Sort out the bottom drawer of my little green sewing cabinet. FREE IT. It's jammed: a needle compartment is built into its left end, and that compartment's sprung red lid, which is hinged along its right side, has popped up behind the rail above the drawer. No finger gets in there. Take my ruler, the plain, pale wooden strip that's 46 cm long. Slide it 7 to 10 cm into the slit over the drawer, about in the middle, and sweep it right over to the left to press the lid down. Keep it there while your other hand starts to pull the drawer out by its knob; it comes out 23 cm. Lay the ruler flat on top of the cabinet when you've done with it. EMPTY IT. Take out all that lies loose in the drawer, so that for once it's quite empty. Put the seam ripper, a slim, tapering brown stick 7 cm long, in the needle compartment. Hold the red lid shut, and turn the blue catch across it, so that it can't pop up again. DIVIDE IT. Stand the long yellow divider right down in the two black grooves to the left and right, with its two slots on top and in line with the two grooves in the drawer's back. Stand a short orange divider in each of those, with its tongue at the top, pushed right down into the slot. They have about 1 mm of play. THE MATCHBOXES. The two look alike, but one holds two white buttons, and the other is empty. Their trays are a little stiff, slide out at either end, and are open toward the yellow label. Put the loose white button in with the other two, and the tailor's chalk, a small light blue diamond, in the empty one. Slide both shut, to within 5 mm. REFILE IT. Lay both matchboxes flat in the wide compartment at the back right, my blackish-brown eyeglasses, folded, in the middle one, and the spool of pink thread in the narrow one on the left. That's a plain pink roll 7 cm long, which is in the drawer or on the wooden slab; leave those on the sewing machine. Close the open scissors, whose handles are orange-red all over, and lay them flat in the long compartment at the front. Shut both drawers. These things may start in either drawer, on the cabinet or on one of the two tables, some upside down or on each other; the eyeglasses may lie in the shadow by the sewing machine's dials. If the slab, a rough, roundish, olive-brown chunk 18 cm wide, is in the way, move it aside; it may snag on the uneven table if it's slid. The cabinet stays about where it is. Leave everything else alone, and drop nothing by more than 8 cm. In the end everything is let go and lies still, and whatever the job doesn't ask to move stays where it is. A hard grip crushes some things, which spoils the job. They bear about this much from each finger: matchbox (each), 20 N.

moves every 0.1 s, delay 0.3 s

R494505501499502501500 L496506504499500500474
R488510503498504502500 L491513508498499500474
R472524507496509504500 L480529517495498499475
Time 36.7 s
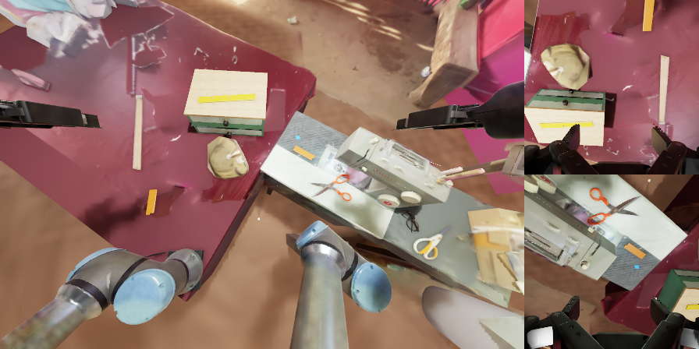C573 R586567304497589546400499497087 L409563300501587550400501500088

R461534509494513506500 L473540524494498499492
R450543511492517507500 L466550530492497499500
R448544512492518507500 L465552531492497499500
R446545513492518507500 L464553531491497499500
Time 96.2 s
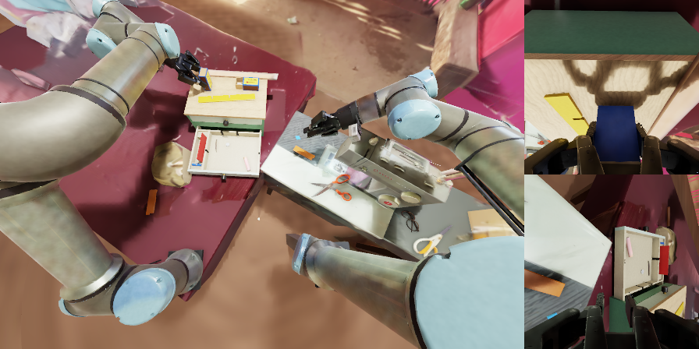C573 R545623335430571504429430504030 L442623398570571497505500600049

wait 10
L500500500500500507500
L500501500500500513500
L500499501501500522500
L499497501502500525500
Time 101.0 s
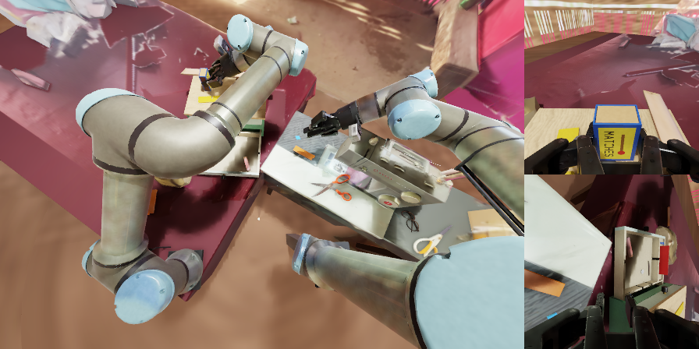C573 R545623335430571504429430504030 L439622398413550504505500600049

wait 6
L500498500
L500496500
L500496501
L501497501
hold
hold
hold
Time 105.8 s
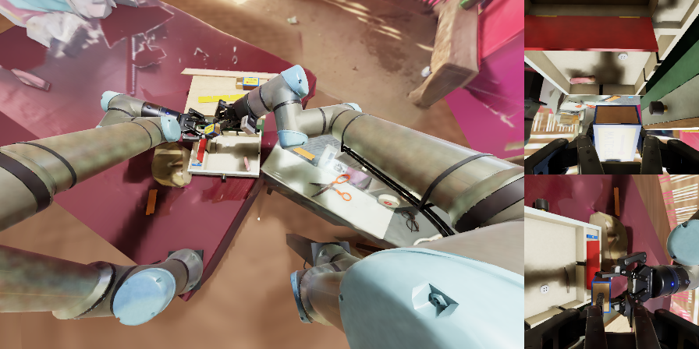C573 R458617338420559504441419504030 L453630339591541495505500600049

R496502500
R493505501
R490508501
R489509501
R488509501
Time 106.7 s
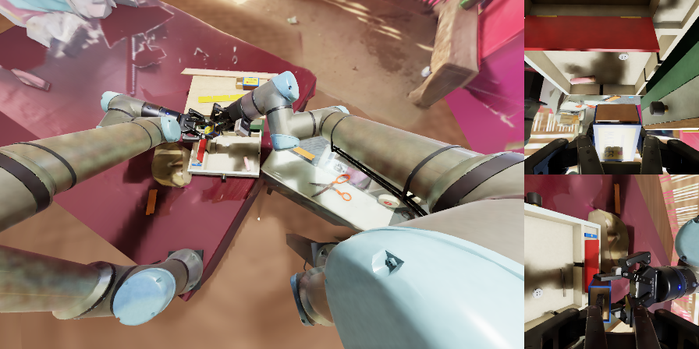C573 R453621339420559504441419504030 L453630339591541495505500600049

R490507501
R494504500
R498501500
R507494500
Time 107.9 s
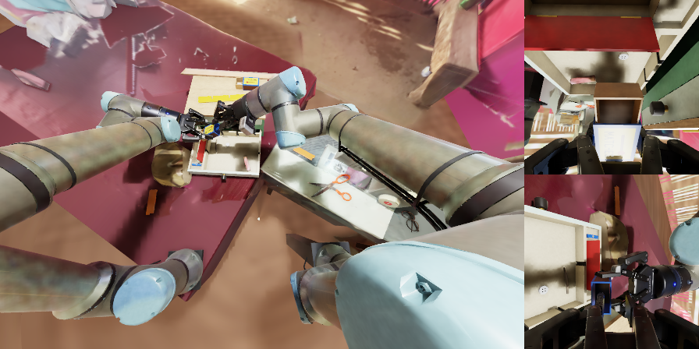C573 R460617339420559504441420504030 L453630339591541495505500600049

hold
R509500500498501497514 L500491500
R518501499495503494514 L500481500
R541503499490508487514 L514471511500500507500
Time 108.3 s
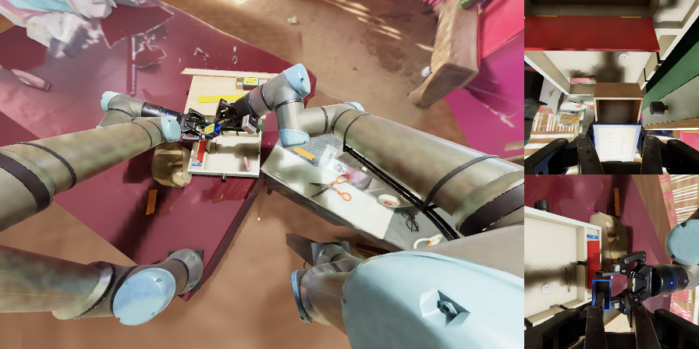C573 R461616339420559504441420504030 L453630339591541495505500600049

R557504498486513483500 L528468522501500514500
R573505497484517479500 L547479534501500522500
R576506497484519478500 L554491539502500525500
R578506497485520477500 L561503543501500527500
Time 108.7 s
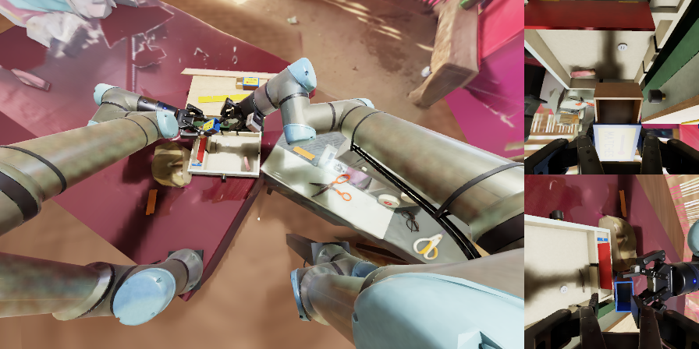C573 R473617338429570503431430518044 L457621342588548495505501600049

R578506497486521477500 L560506544502500527500
R579506497488522476500 L555509540501500525500
R579506497490523476500 L550510536501500523500
R578505497492524476500 L533516524500500516500
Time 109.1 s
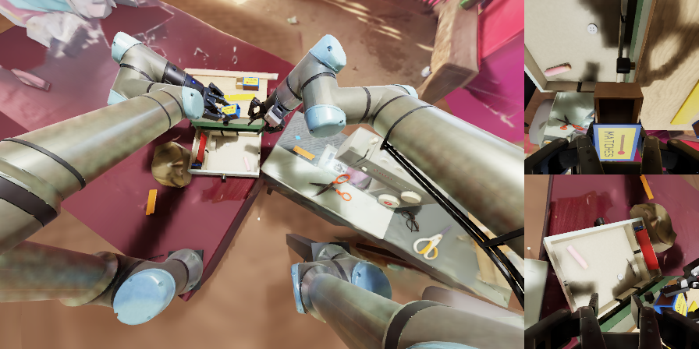C573 R497620336449586502423454544044 L475620355571570496505500600049

R577505496493524477500 L520520514500500510500
R567504497496521480500 L506519504500500503500
R558504497497519483500 L504515503
R539502498499513488500 L501509501500500500513
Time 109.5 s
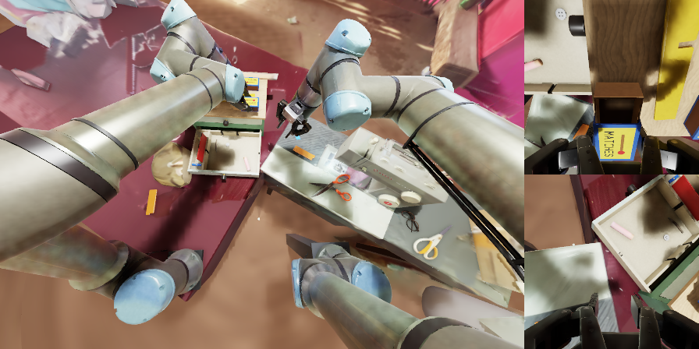C573 R529623335482598500433487573044 L491625366550587497505500600049

R527502499499509492500 L500506500500500500513
R511500499500503497500 L499502500500500500513
R505500499
hold
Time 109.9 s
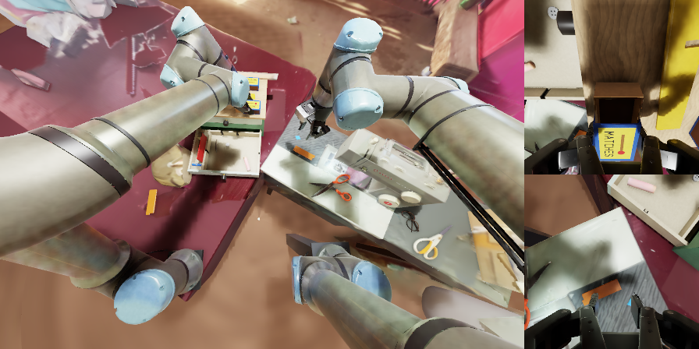C573 R546624334499600499447500585044 L492628367549587498505500600061

hold
hold
hold
L500496500
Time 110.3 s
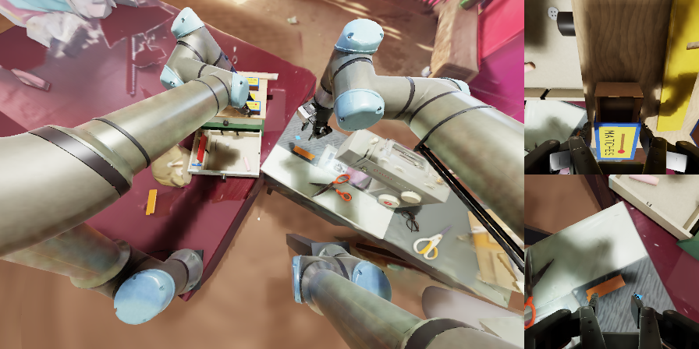C573 R547624334500600500448500585044 L492628367549587498505500600062

L500492500
R492501501 L500483500
R483503501 L500477500
R461506502 L481471496496492503476
R446509502 L463469492492484505476
R433511503 L440479488488475508477
R431511503 L432491486487471509493
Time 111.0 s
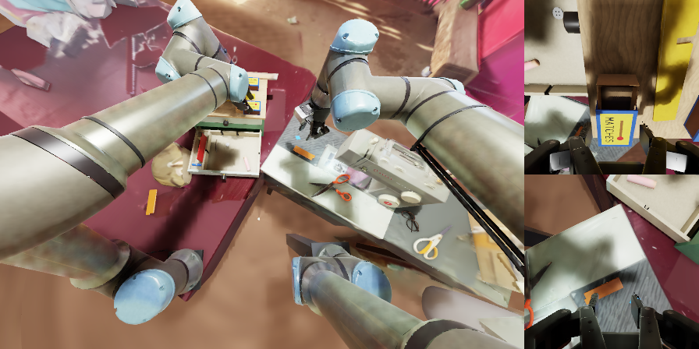C573 R543625334500600500448500585044 L492623367549587497504501600062

R429511503 L424503484486468510500
R429512503 L425504483487467510500
R430512503 L425506483488467510500
R430512503 L425505483489467510500
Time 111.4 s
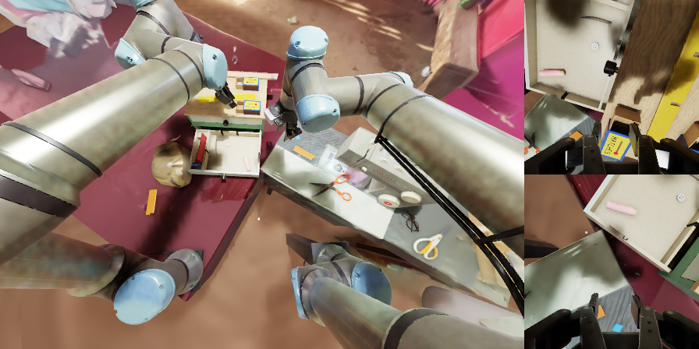C573 R517629335500600500448500585044 L467617362539592498468516593038

R429512502 L425506484490467510500
R429512502 L425506484491467510500
R430516503 L425506483492466510500
R431519504 L424505483493465509500
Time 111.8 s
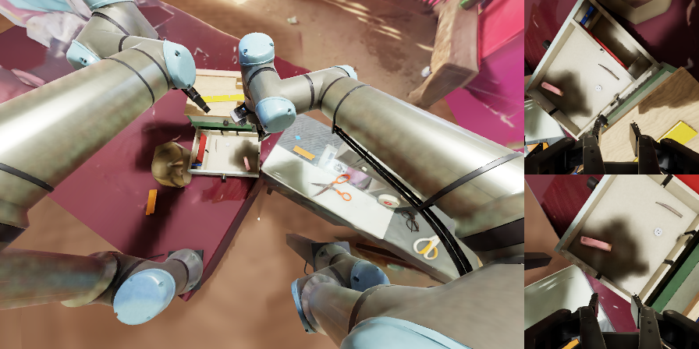C573 R491633336500600500448500585044 L439619356528596498431521569038

R441533507 L425505483494465509500
R450543509 L425505483495465509500
R472551511 L426506483496466510500
R487549511 L426506484497466510500
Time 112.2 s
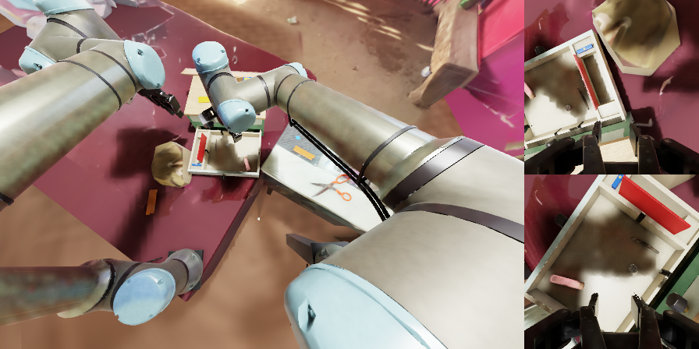C573 R467639338500600500448500585044 L412621351516599499406516530038

R500537509 L437505486498470508500
R501527506 L446504488499474507500
R501513502 L464503492500483504500
R500507500 L475502494500489503500
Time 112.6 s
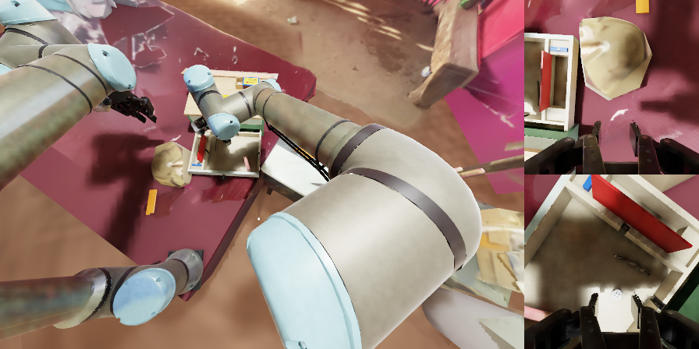C573 R460654342499600500448500585044 L388623346506600499400506493038

R500502500 L490502497500495501500
L496502498
hold
hold
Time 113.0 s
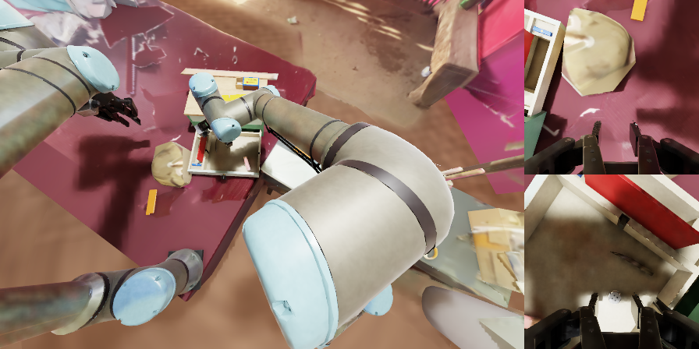C573 R460659343499600500448500585044 L375624343500600500404500471038

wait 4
R500506500
R500511501
R500514501
R500513500
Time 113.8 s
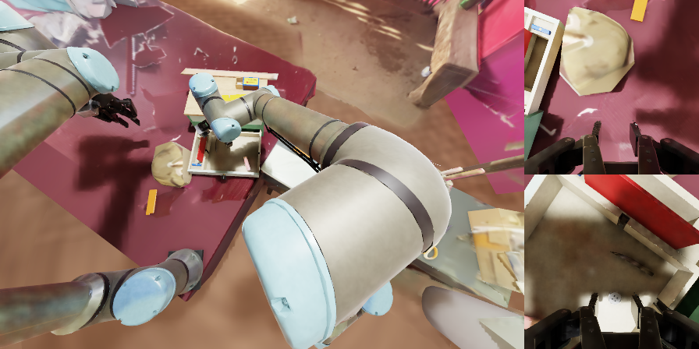C573 R460659343500600500448500585044 L375624343500600499404500471038

R500508500500500499460
R500504500500500499460
R500500500500500500460
R500500500500500500473
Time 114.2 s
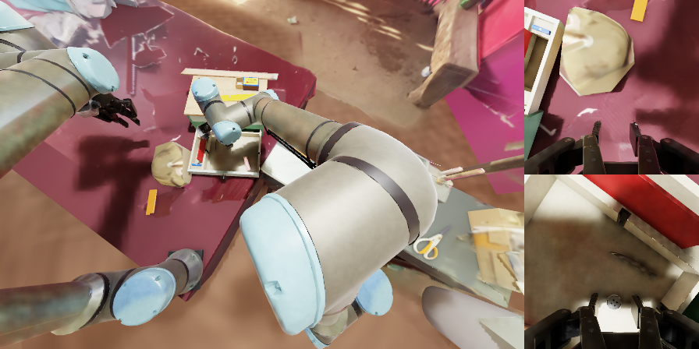C573 R460664343500600500448500585043 L375624343500600499404500471038

R500500500500500500482
R501500500500500500482
R500500500500500500482
hold
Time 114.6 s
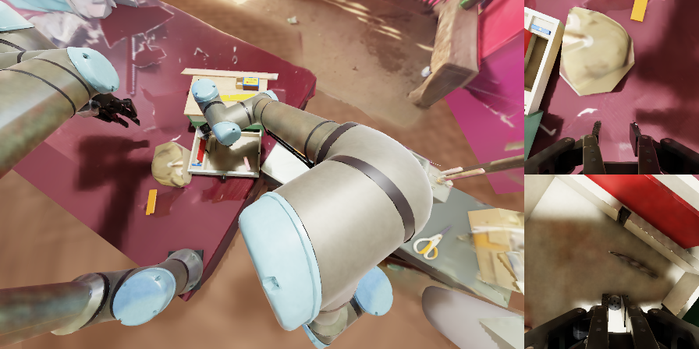C573 R460664343500600500448500585018 L375624343500600499404500471038

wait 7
R500496499
R500492499
R500488498
R499486498
R499479496
R499471494
R499452491
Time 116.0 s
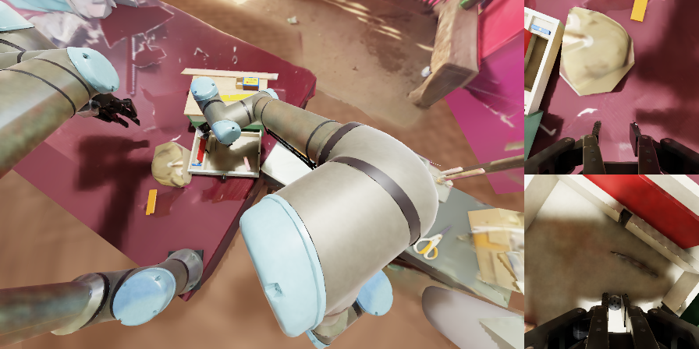C573 R460661342500600499448501585018 L375624343500600499404500471038

R499439488
R503431503501493500490
R508433518500486500490
R514447543500478500490
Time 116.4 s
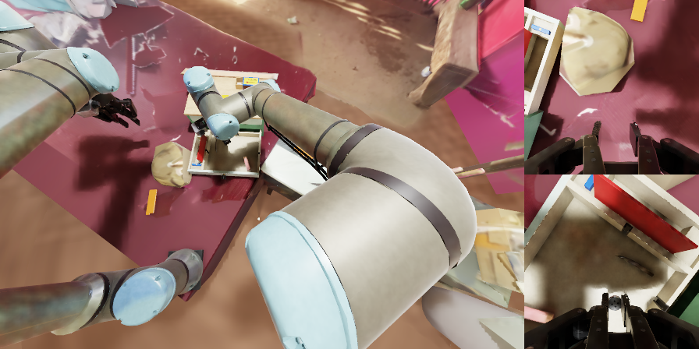C573 R460647339500600499448501585018 L375624343500600499404500471038

R517459555500475501490
R518474566501472501490
R519481567500471500490
R519483569500471500490
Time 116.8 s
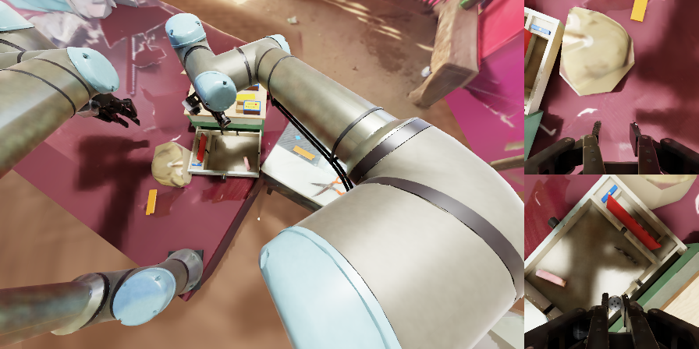C573 R463626351500600499429501571018 L375624343500600499404500471038

R519483569500472500490
R519484568500472500490
R518486567500472500490
R517491558500475500490
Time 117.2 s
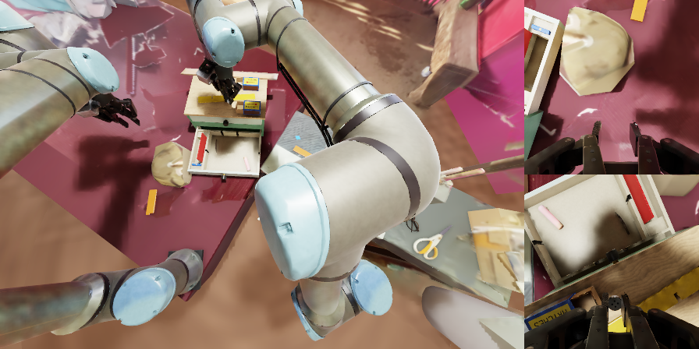C573 R470619376500600500409500541018 L375624343500600499404500471038

R513495548500480500490
R508500527500488500490
R504506514500495500490
R503514504
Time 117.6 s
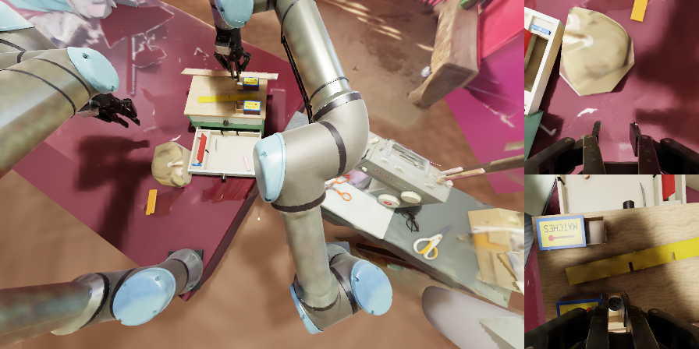C573 R475615396500600500401500513018 L375624343500600499404500471038

R501511502
R502505500
R501496501
R501497500
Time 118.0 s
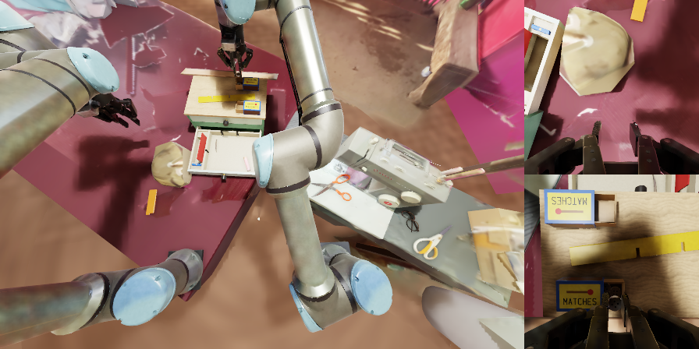C573 R477619401500600499400500505018 L375624343500600499404500471038

R501497501
hold
R500497501
R500497501
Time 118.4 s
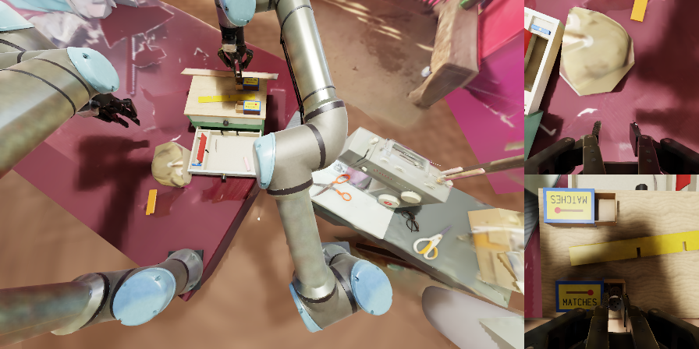C573 R477619401500600499400500506018 L375624343500600499404500471038

R500498500
hold
R500504500
R500497501
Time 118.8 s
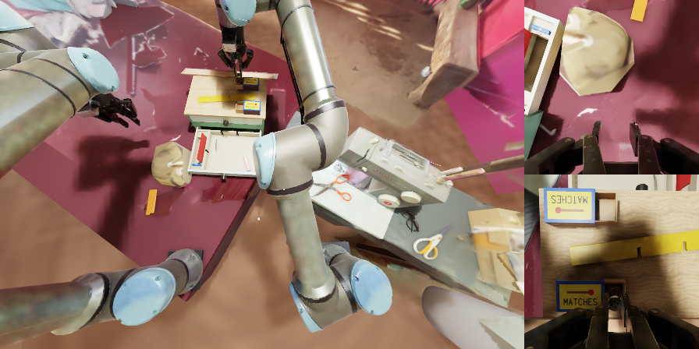C573 R477617401500600500400500506018 L375624343500600499404500471038

hold
R500503499
R500503500
hold
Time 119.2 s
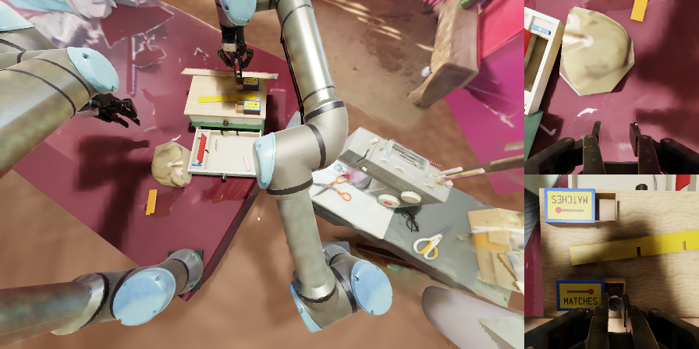C573 R477617401500600500400500506018 L375624343500600499404500471038

R500496500
hold
hold
R500497501
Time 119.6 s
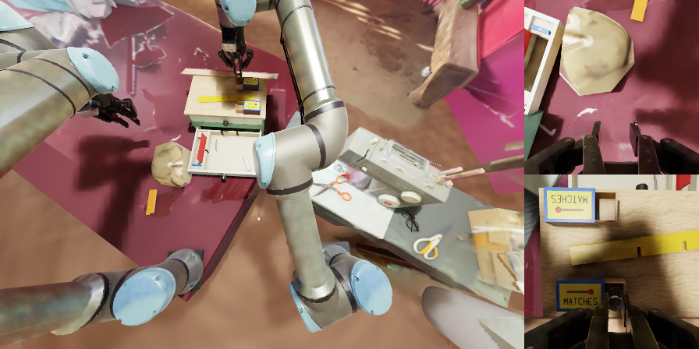C573 R477618401500600500400500506018 L375624343500600499404500471038

R499504501
R499512501
R500517500
R500512500
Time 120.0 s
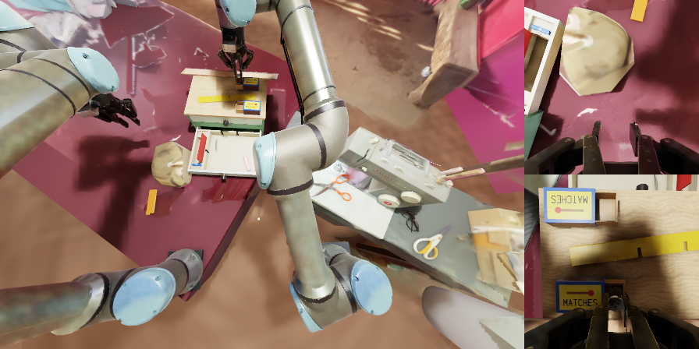C573 R477618401500600500400500506018 L375624343500600499404500471038

R500506500500499500514
R500503500500499500510
R500499500500499500510
hold
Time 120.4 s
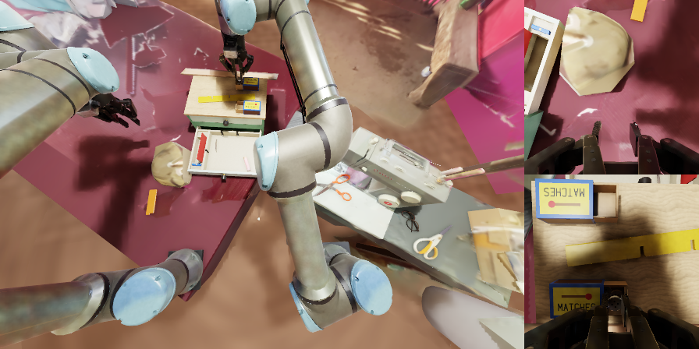C573 R477624401500600499400500505018 L375624343500600499404500471038

hold
R500503499
R500503499
hold
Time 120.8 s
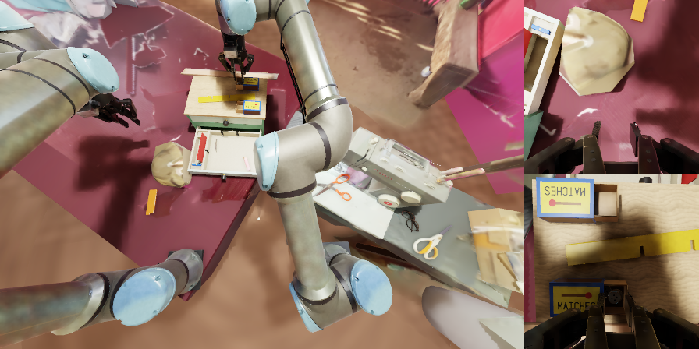C573 R477623401500600500400500505027 L375624343500600499404500471038

hold
R500498500
R500498500
hold
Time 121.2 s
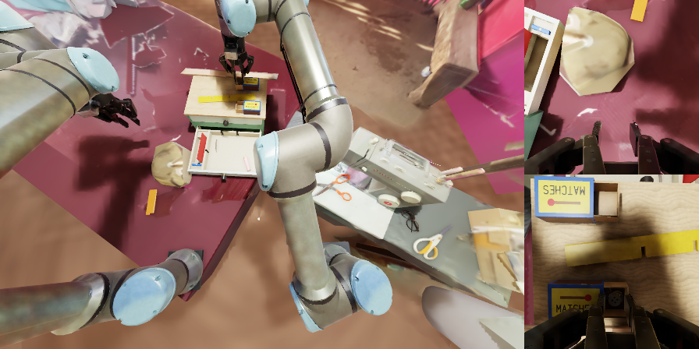C573 R477623401500600499400500505027 L375624343500600499404500471038

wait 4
R500496500 L508502498
R500492500 L516504496
R505486495500497500500 L537508492
R511486490500493500500 L551511488
R529489473500481500540 L564514485
R543494461500471500540 L565515485
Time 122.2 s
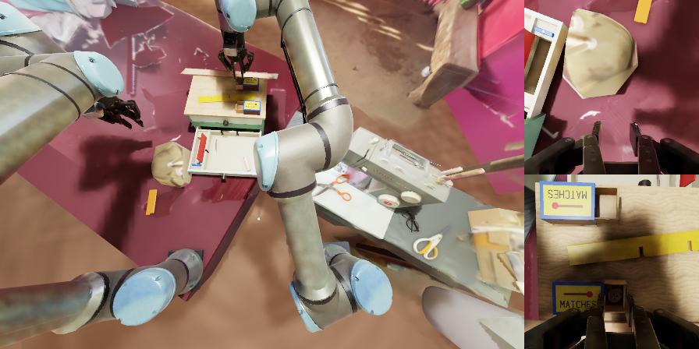C573 R477620401500600500400500504027 L379625342500600499404500471038

R554504449499464499540 L567516485
R554505450500463500538 L567516485
R555506449500463500525 L567516484
R554506449500463500511 L567516484
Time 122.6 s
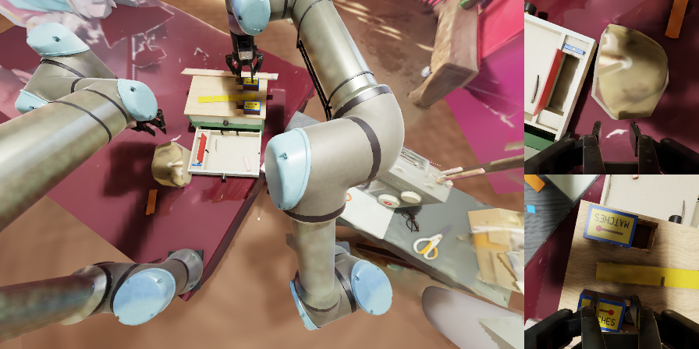C573 R490617388500600499404500472055 L404631336500600499404500471038

R554507449500463500500 L567516484
R555508448500463500500 L567516485
R555507448500463500500 L566516485
R554507448500463500500 L566516485
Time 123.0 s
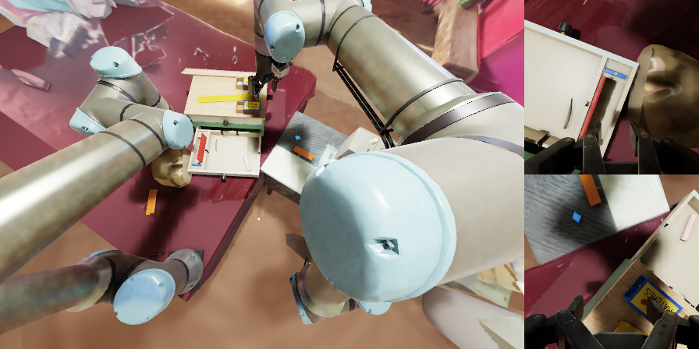C573 R510620369501600500427500431079 L429638330500600499404500471038

R554507450500464500500 L567516484
R553508450500464500500 L567517484
R546507457500469500500 L567518484
R538506463500474500500 L566519484
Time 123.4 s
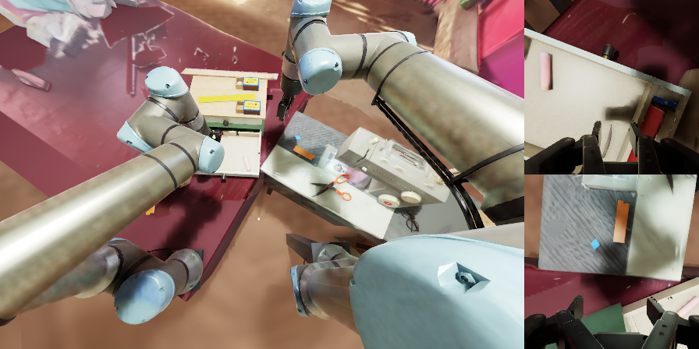C573 R530622350500600500467500406079 L453644324500600499404500471038

R526504476500483500500 L558519486
R517504483500488500500 L549520488
R507502493500495500500 L527518494
R503502497 L512517498
